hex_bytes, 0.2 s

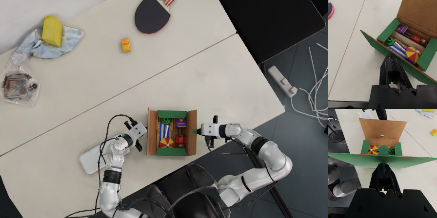R 131 1219 79, -79 62 2, 3 2 100, 0. L -75 1255 92, 58 68 44, 61 0 -79, 0. Camera 1354, 0 99 14, 100 0 0

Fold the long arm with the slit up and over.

80C8088D180580480BFFF8978998737BF7FB83CFFF
